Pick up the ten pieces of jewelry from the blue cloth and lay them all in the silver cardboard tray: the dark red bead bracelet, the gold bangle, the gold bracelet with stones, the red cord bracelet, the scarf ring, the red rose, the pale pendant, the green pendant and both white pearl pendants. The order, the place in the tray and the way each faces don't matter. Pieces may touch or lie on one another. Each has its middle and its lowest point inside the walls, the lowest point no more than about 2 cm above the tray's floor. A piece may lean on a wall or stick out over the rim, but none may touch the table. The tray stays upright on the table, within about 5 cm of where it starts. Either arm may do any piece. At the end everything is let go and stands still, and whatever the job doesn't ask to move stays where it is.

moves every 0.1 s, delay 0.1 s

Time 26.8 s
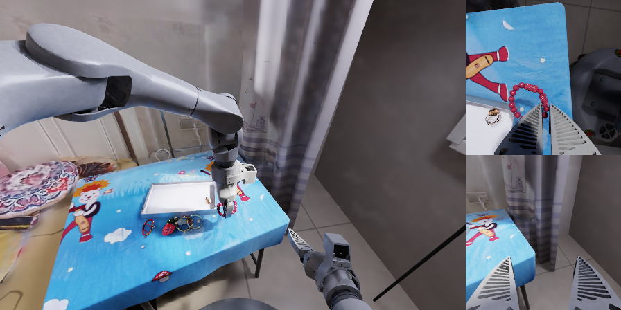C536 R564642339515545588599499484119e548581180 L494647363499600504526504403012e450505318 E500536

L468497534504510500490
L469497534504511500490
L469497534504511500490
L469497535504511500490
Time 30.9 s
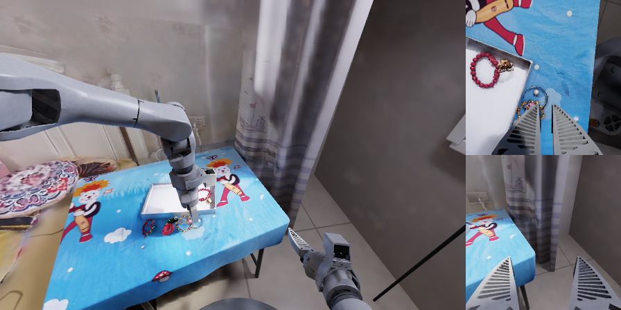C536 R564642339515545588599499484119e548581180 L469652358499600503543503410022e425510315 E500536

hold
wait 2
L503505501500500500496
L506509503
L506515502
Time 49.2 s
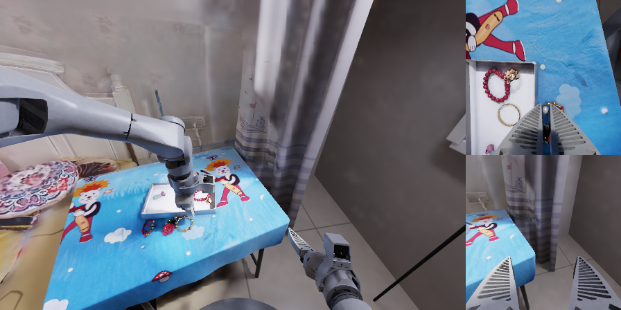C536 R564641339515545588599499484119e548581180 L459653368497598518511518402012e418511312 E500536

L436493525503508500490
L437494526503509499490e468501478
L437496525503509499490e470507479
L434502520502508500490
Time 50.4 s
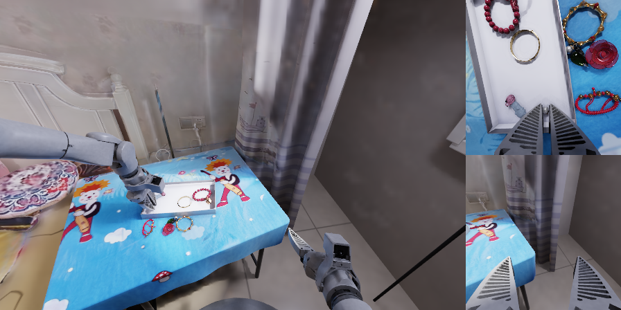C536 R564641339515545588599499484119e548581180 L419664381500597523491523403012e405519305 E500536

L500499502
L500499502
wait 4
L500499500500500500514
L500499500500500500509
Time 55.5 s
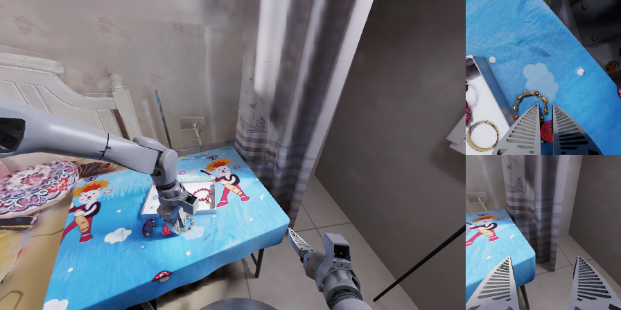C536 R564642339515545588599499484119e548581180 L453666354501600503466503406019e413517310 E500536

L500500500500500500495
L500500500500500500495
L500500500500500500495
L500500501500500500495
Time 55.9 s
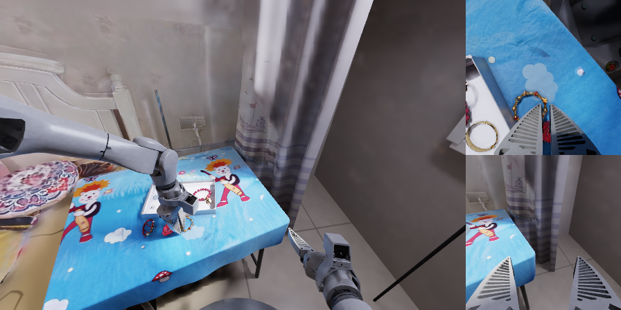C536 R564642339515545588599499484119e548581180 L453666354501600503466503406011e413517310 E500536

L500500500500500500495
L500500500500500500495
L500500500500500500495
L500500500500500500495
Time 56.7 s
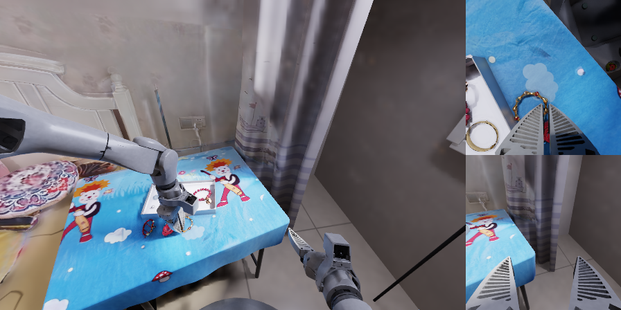C536 R564642339515545588599499484119e548581180 L453666354501600503466503406009e413517311 E500536

L503499499500500500490
L506499498
L510499496
L512499495
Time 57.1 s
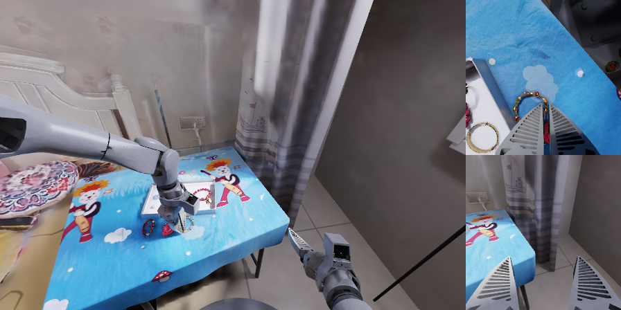C536 R564642339515545588599499484119e548581180 L455666353500600503466503406008e414517311 E500536

L509495495
L505492496
L504482498
L504473499500501500492
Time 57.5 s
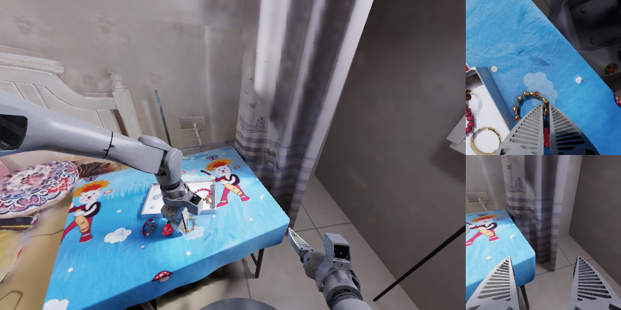C536 R564642339515545588599499484119e548581180 L457662352500600503466503406008e415515311 E500536

L506469522501504500492
L506469543502506500492
L506481561503508500492
L504495567502509500492e530518518
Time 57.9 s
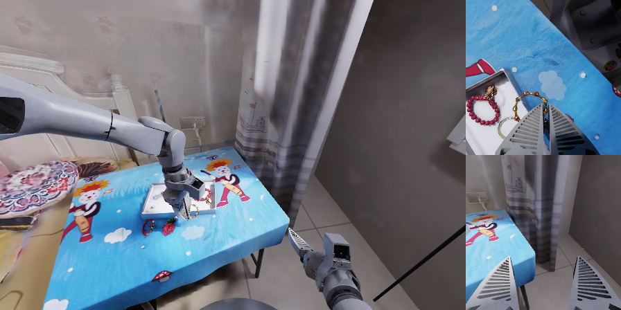C536 R564641339515545588599499484119e548581180 L460651367501600505459505409008e419513313 E500536

L503520551501507500492e530533518
L501541530500505500492
L501536509499503500492
L502522501
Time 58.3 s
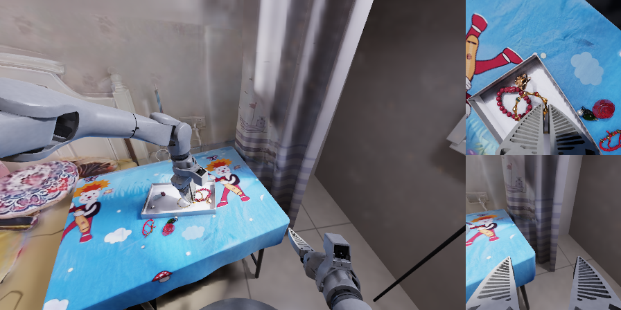C536 R564641339515545588599499484119e548581180 L460661382501600506452506413008e429522318 E500536

L502510499
L501504500
hold
hold
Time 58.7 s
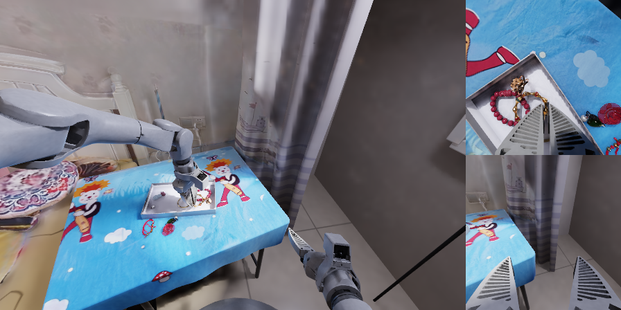C536 R564641339515545588599499484119e548581180 L460663382501600506452506413008e430524318 E500536

hold
L501499500500500500514
L501499500500500500512
L500491500500500500511
L500482500
L490472490500506500500
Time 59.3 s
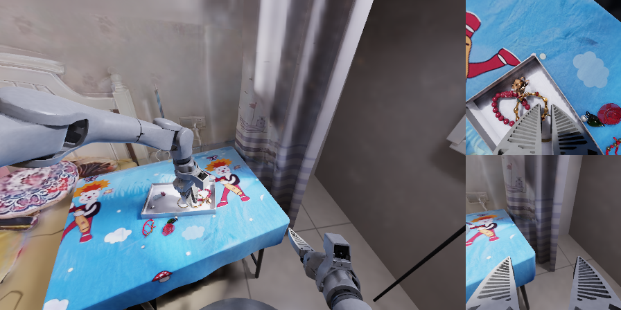C536 R564641339515545588599499484119e548581180 L461660381501600506451506413018e427522317 E500536

L482468479499512500500
L469478466499517501500
L463490458499520501500
L466497458498521500500
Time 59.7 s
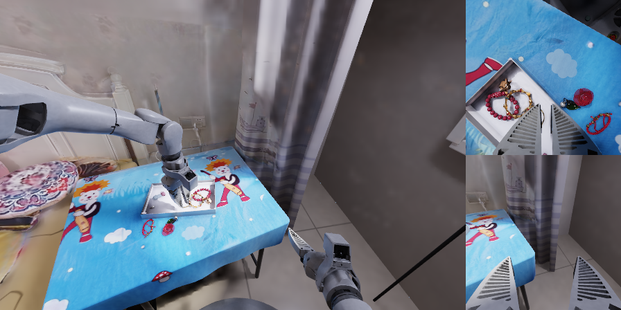C536 R564641339515545588599499484119e548581180 L449653368501600504432504427018e417514312 E500536

L471497463498520499500
L479498473499518499500
L485498481499515500500
L493499490499508500500
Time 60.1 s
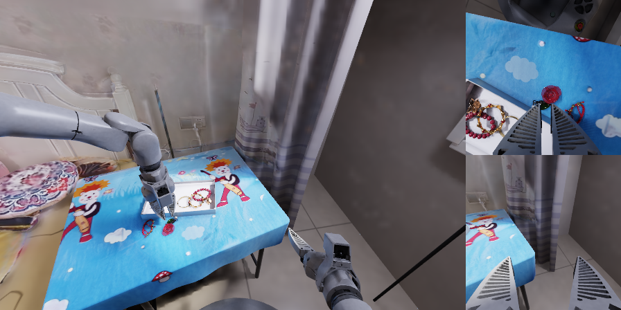C536 R564642339515545588599499484119e548581180 L439652357502600502415503448018e407511305 E500536

L498500496
L499500499
L498500499
L498500499
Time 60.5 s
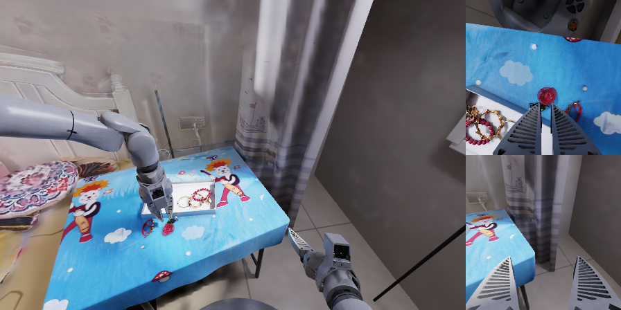C536 R564642339515545588599499484119e548581180 L439652356502600502414503449018e406510304 E500536

L498500499
hold
hold
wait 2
L502508494500500500540
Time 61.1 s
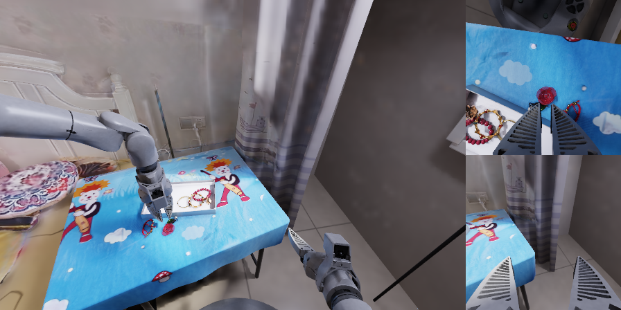C536 R564642339515545588599499484119e548581180 L439652356502600502414503449018e406511304 E500536

L505516489500500500540
L504523491500500500530
L502526496500500500512
L500523499499500500506
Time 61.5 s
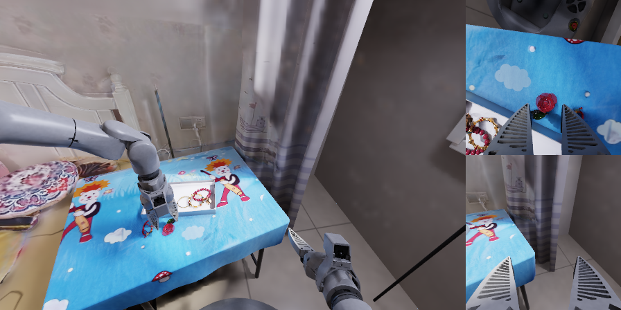C536 R564642339515545588599499484119e548581180 L440659354502600502414503449063e407513305 E500536

L500519499
L501514499
L502510499
L501506500
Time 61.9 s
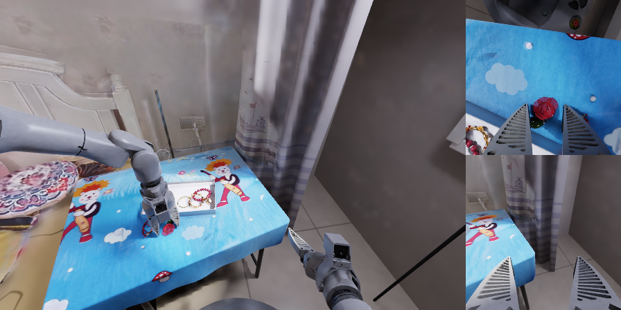C536 R564642339515545588599499484119e548581180 L440665353502600501414502449064e409517307 E500536

L501504501
L501502501
L501501501
L501501502
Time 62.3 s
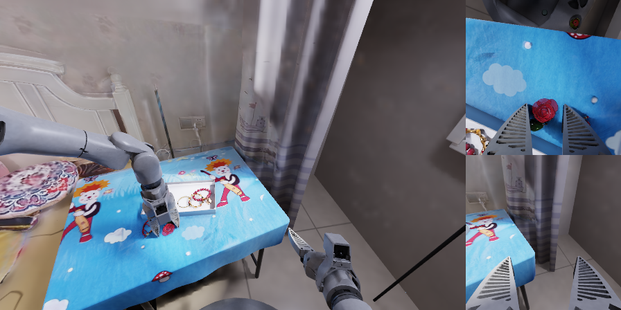C536 R564642339515545588599499484119e548581180 L439666353502600501414502449064e409518308 E500536

L502501501
L502500501
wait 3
L501500501501500500460
L501500501501500500460
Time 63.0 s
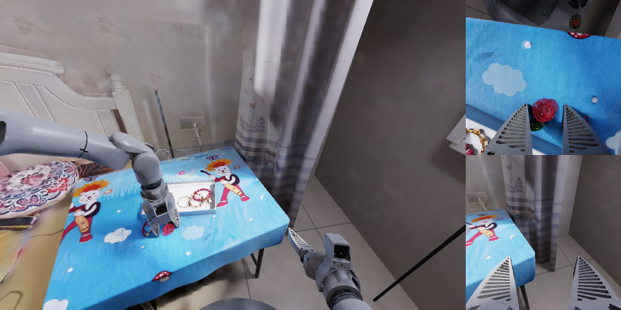C536 R564641339515545588599499484119e548581180 L440666353502600501414503449048e409518308 E500536

L500500501500500500460
L500500501500500500462
L501500499500500500462
L501500499500500500462
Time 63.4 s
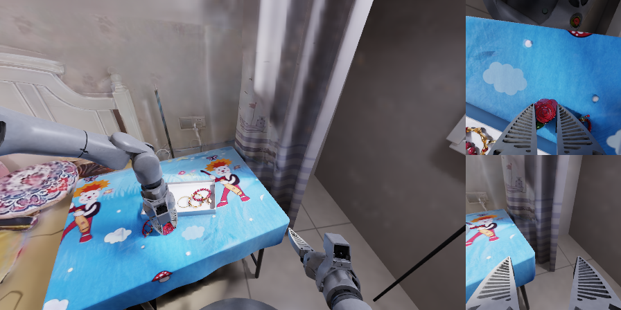C536 R564641339515545588599499484119e548581180 L440666353502600502414503449039e409517307 E500536

L500488500
L500477500
L500463516501501500490
L500456531502503500490
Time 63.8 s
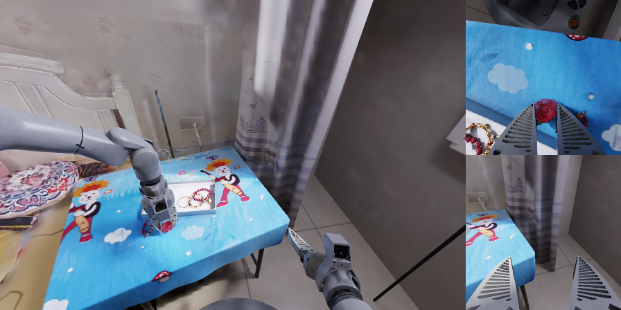C536 R564641339515545588599499484119e548581180 L439659354501600501414502450039e409514307 E500536

L499469555506509501490
L498487568509513502490
L497500571510515503490e532518522
L498504569510516503490e536524522
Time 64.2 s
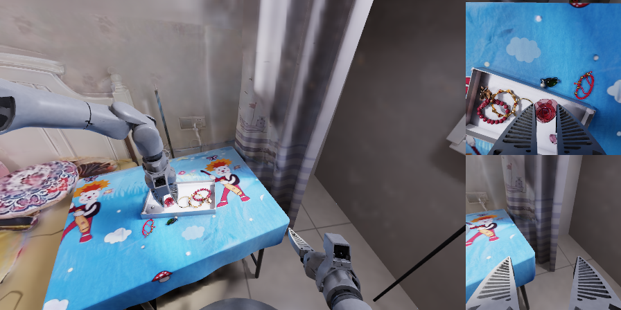C536 R564641339515545588599499484119e548581180 L438650381501599514407506464039e417514312 E500536

L498527546507513502490
L500544529505510502490
L502538511502505501490
L502523500
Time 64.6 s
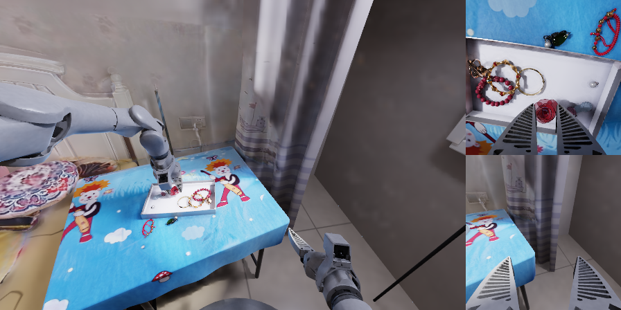C536 R564641339515545588599499484119e548581180 L437662396501597522403506478039e428523317 E500536

L500510498
L499504500
hold
hold
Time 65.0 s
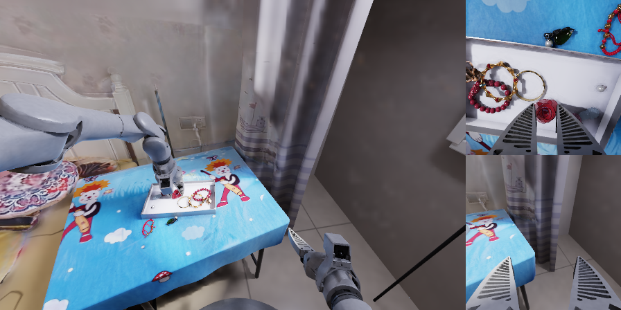C536 R564641339515545588599499484119e548581180 L437664396501598522403506478039e430527318 E500536

hold
hold
L500500499499501500516
L500500499499501500516
L500489500500500500516
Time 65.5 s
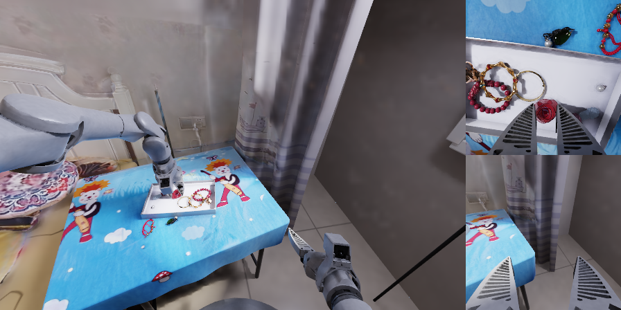C536 R564641339515545588599499484119e548581180 L437664396501598521402506479051e429525318 E500536

L500478500500500500505
L491468485498500500500
L483466466495501499500
L474477450493502499500
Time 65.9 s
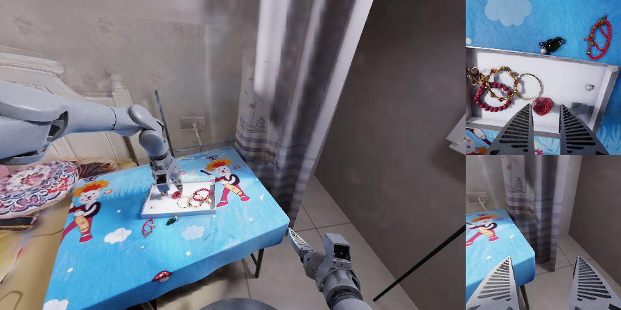C536 R564641339515545588599499484119e548581180 L432654386500599516402504481053e420518314 E500536

L470489443492503498500
L470497444492503499500
L472498448492503499500e468497477
L480497462493503499500e480500486
